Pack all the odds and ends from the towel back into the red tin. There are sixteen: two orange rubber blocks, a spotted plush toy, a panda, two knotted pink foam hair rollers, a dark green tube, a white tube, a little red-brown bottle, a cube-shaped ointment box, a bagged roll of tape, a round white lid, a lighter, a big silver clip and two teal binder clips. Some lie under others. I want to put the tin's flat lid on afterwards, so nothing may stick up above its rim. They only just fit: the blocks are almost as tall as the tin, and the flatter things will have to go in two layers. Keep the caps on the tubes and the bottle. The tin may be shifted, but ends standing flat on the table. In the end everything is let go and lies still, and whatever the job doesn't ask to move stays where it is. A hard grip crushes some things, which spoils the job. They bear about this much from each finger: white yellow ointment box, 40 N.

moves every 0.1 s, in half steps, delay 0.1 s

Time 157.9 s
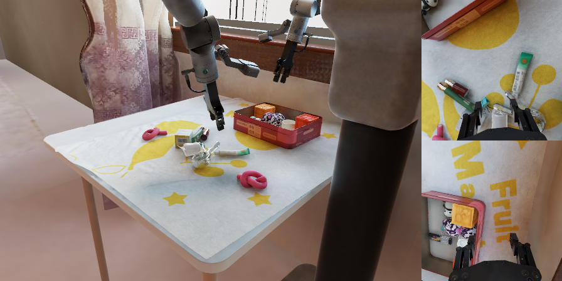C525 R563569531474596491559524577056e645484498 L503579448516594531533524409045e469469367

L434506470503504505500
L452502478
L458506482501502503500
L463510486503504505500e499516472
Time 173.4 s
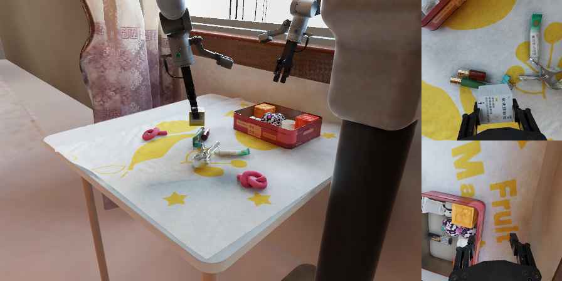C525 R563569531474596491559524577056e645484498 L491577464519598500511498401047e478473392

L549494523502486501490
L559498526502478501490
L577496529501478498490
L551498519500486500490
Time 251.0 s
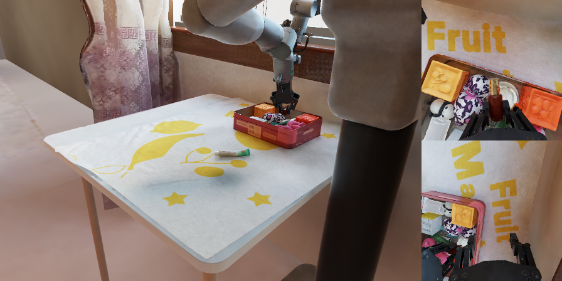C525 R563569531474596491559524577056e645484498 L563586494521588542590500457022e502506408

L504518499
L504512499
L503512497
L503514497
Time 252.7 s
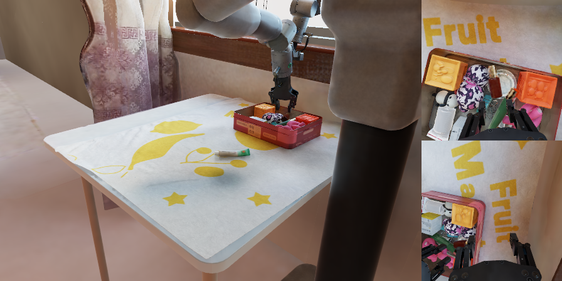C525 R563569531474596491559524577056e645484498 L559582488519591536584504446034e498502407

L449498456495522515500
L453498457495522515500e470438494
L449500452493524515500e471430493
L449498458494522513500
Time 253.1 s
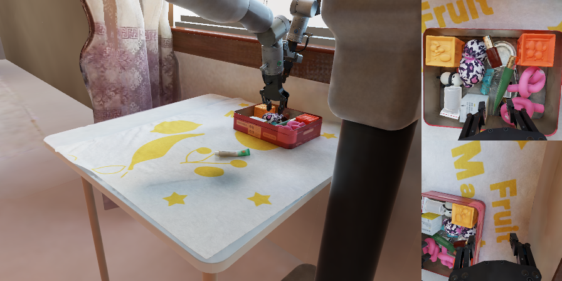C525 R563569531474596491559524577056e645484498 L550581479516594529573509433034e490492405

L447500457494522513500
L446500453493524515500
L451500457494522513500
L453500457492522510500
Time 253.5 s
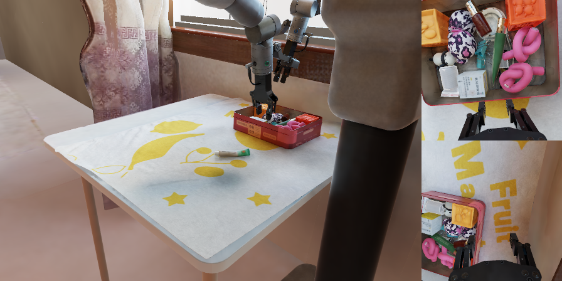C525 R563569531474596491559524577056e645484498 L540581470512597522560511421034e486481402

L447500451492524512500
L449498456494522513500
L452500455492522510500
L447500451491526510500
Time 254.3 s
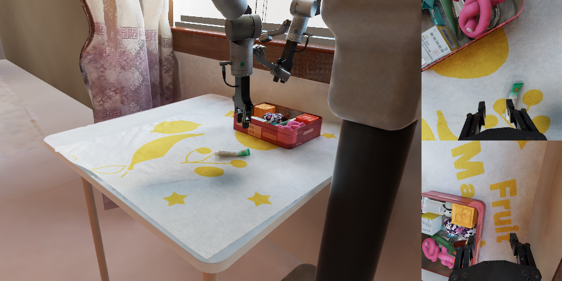C525 R563569531474596491559524577056e645484498 L521582451505600508528506404034e483464397

L471502474494512504500e483506480
L483508480495508503500
L483512480495512503500
L480512479495510503500
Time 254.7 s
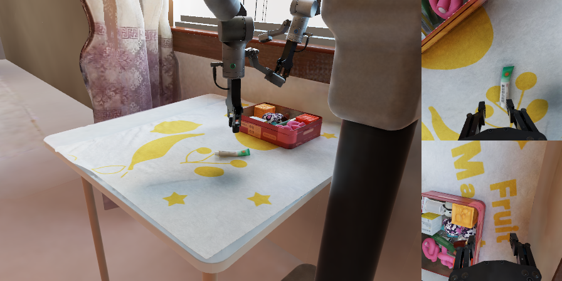C525 R563569531474596491559524577056e645484498 L516583446502600504518503402034e480464394

L480510483497508503500e488516486
L483508488497508503500e485520482
L494508487
L492506491497504501500
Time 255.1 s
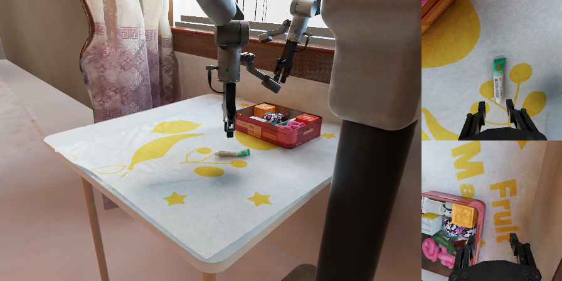C525 R563569531474596491559524577056e645484498 L512585443501600501512501401034e479466392

L489506490497506501500
L489506490497506501500e491514489
L487504494e490518486
L497502497
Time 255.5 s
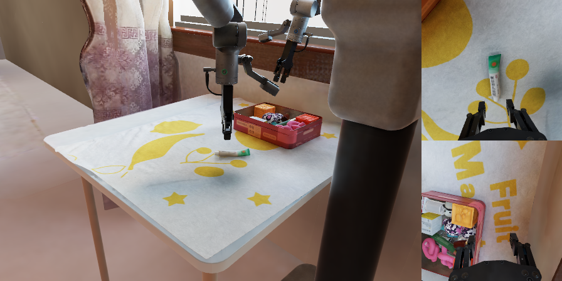C525 R563569531474596491559524577056e645484498 L510586441500600500508500400034e478467391

hold
hold
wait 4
L498524499
L498542499
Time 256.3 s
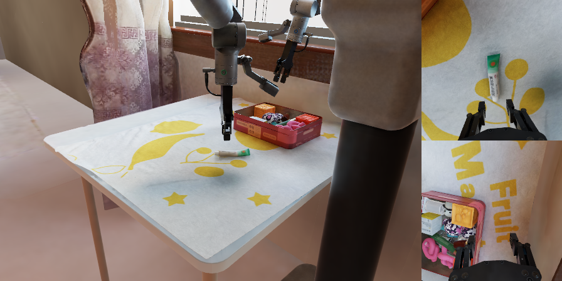C525 R563569531474596491559524577056e645484498 L510587441500600500509500400034e477468390

L502546494
L503530497
L503524499e496536494
L502524501e494538492
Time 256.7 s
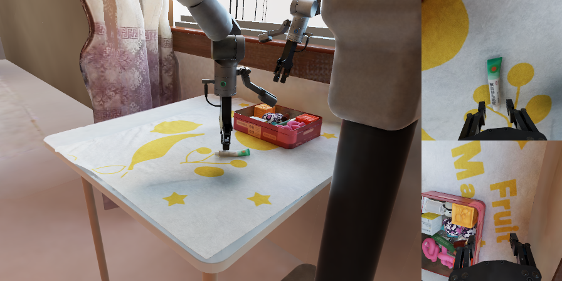C525 R563569531474596491559524577056e645484498 L510594441500600500509500400034e478473391

L506524496
L503518499
L500516500
L503516499
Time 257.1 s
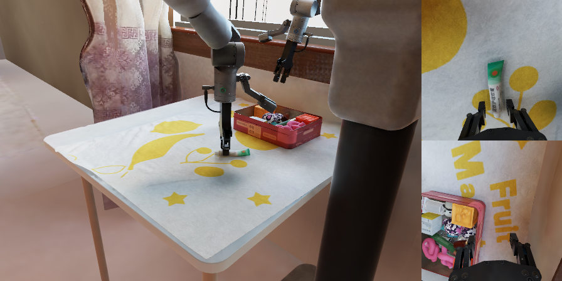C525 R563569531474596491559524577056e645484498 L510598441500600499509499400034e477478390

L503516499e499524496
L503512499e498524493
L505508497498500499492
L503504499500502500492
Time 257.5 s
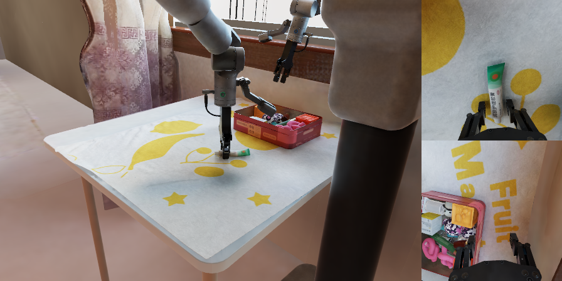C525 R563569531474596491559524577056e645484498 L510600441500600499509499400033e477481390

L502502501500502500484
L503502499500500500484
L503502499500500500486
L503502499500500500487
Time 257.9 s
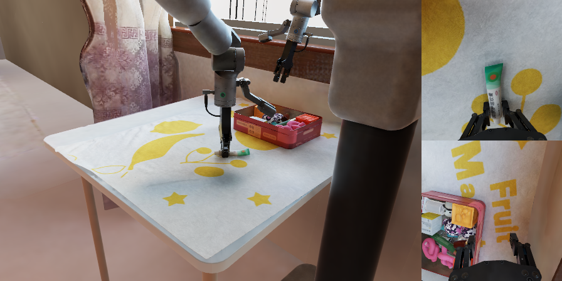C525 R563569531474596491559524577056e645484498 L509600441500600499508499400020e477482390

L503502499500500500492
L504502499500500500492
L504502499500500500492
L504502499
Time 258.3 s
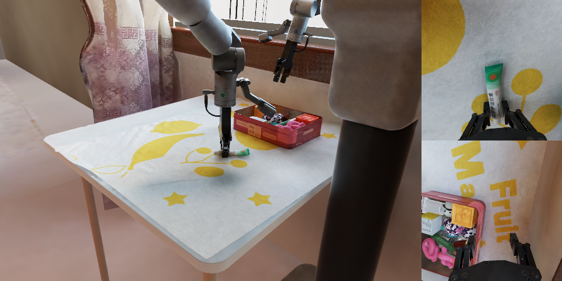C525 R563569531474596491559524577056e645484498 L509600441499600499509500400019e477482390

L505502497
L505502497
L505500497
L503500497
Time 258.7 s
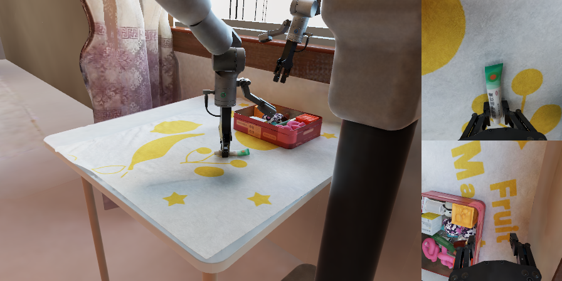C525 R563569531474596491559524577056e645484498 L509600441499600500509500400019e477480390

L503502497
L503474499501504498490
L503446499501508498490
L506416519507520498490
L514402534513532498490
L521432553513530500490e502466501
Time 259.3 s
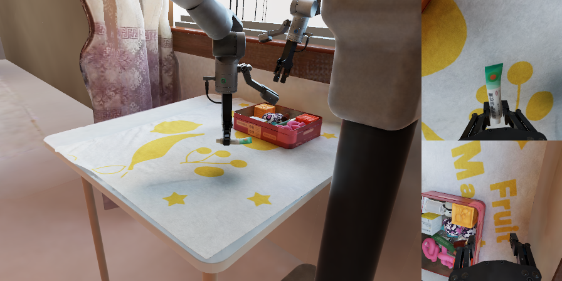C525 R563569531474596491559524577056e645484498 L511586443501600504495504400019e476474389

L526468563510524501490e513496523
L533488566509520499490
L523492545506514500490
L521496545506514502490
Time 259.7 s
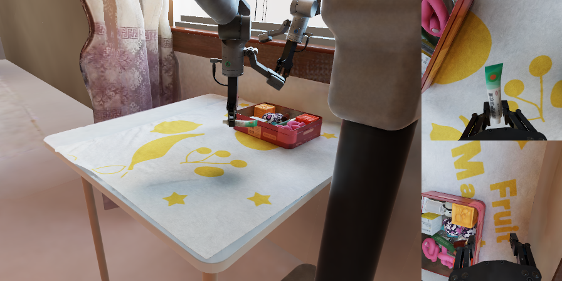C525 R563569531474596491559524577056e645484498 L516582454502600509482510402019e478471392

L527500557506518502490
L533500568508522501490
L520500547506514500490
L520500547506514502490
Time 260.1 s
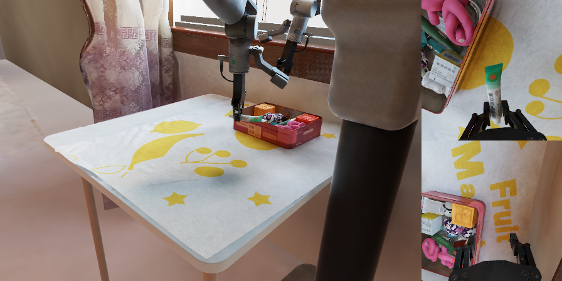C525 R563569531474596491559524577056e645484498 L521581465502599514469514406019e483472399

L527500559508520502490
L533500568510522501490
L520500547506514502490e517522518
L523500545506512502490e519526519
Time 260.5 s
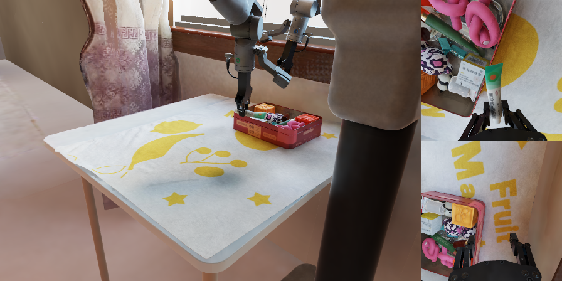C525 R563569531474596491559524577056e645484498 L526581477503598519457518411019e488474405

L531502559508516501490
L534500564508520502490
L520500547506514502490
L517500539506512502490e517526512
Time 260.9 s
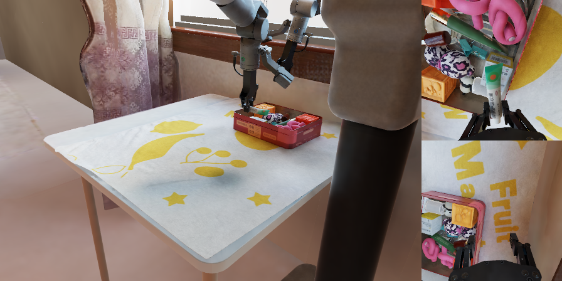C525 R563569531474596491559524577056e645484498 L531581488504597523447522418019e494478410

L515500537506512502490e516530509
L524502531504508499490
L517500526502506501490
L511500523502508501490
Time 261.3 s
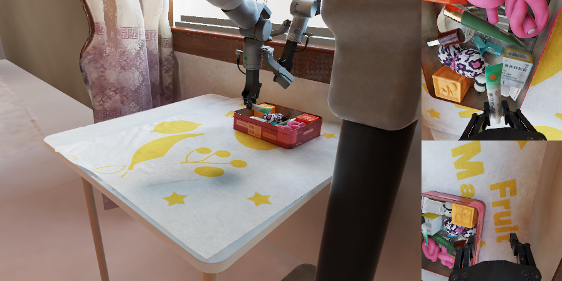C525 R563569531474596491559524577056e645484498 L534581495504596526441524423019e497482412

L507500517502506501490e506522502
L506500513502504501490e503526499
L511502512503502499490
L506500513502504501490
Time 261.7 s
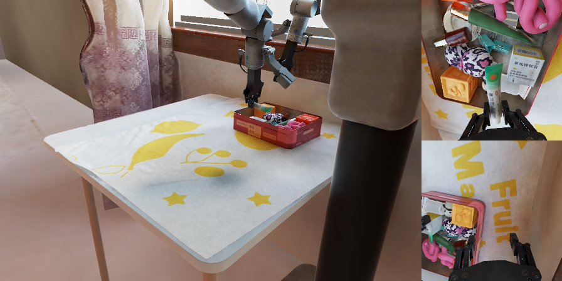C525 R563569531474596491559524577056e645484498 L536581498505596528438525425019e499485413

L508500513
L505500510502504501490
L504500506e501518498
Le499518496
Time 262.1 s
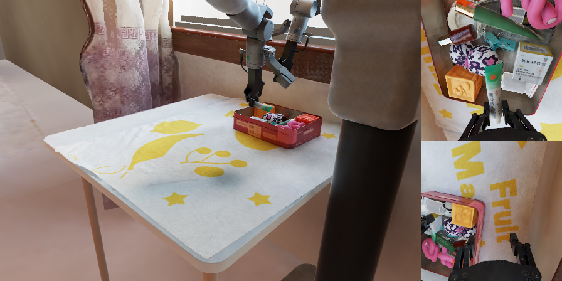C525 R563569531474596491559524577056e645484498 L537581501505596529436525427019e500486414

L503502497
hold
hold
hold
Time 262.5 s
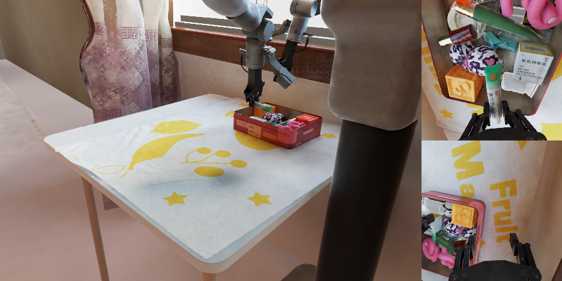C525 R563569531474596491559524577056e645484498 L537581500505596529436525427019e500488413

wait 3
L511502493499514496490
L519504487498528493490
L519504487501534492490
L516504489503534490490e483514486
L515504486505532491490e482518484
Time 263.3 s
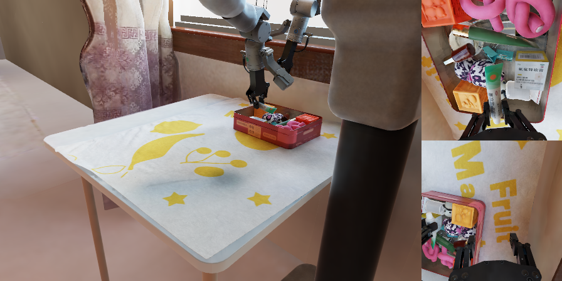C525 R563569531474596491559524577056e645484498 L541582498516595527423529443019e498488412

L522506484504530487490
L514512490502518492490
L498520499
L499520502
